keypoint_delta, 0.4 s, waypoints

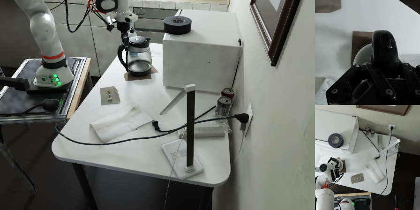R -192 614 1265, 0 100 0, -27 0 96, 41. Camera 795, 0 64 76, 100 0 0

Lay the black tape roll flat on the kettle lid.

R519351502507499469492499528
